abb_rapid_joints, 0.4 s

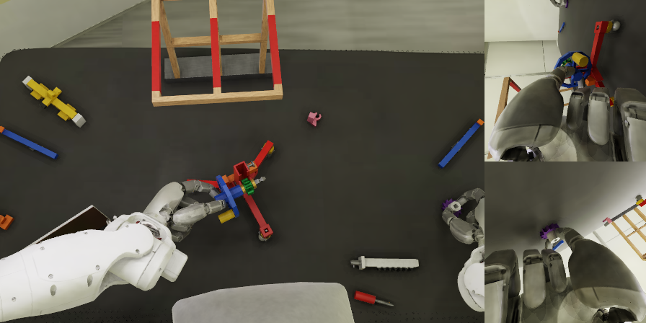R joints 89 -75 -45 100 -57 -45 -22, 419 -399 19, 44 28 -86, -53 85 0, 17, tips -46 -79 194, -44 -102 195, -28 -73 100, -8 -77 94, 10 -85 84. L joints 90 -61 -28 121 -12 -39 -16, 394 82 126, 16 -88 -45, 54 46 -71, 15, tips -45 82 190, -47 108 191, -28 77 99, -7 79 94, 11 85 83. Camera 170 35 1015, 32 1 -95, 2 -100 0
T_ROB_R: MoveAbsJ [89.0,-74.9,-44.8,100.2,-57.3,-45.0,-22.0], vmax, fine, tool0;
T_ROB_R: g_MoveTo 16.5;
T_ROB_R: Set_thumb [-46.1,-78.6,194.3];
T_ROB_R: Set_index [-44.2,-102.3,195.2];
T_ROB_R: Set_middle [-28.2,-73.2,99.6];
T_ROB_R: Set_ring [-8.3,-77.1,94.0];
T_ROB_R: Set_little [10.1,-84.6,84.0];
T_ROB_L: MoveAbsJ [89.7,-61.3,-28.1,121.4,-12.2,-38.8,-15.6], vmax, fine, tool0;
T_ROB_L: g_MoveTo 14.7;
T_ROB_L: Set_thumb [-45.0,82.1,190.5];
T_ROB_L: Set_index [-47.0,108.2,191.4];
T_ROB_L: Set_middle [-28.2,76.6,99.0];
T_ROB_L: Set_ring [-7.4,79.0,93.8];
T_ROB_L: Set_little [11.1,85.4,83.4];

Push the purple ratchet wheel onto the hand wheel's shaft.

T_ROB_R: MoveAbsJ [95.9,-79.3,-42.0,107.6,-54.3,-34.1,-27.4], vmax, fine, tool0;
T_ROB_R: g_MoveTo 0.0;
T_ROB_R: Set_thumb [-46.6,-77.7,194.7];
T_ROB_R: Set_index [-44.2,-102.4,195.2];
T_ROB_R: Set_middle [-28.3,-73.3,99.5];
T_ROB_L: g_MoveTo 0.0;
T_ROB_L: Set_thumb [-45.1,81.9,190.6];
T_ROB_L: Set_ring [-7.5,79.1,93.8];
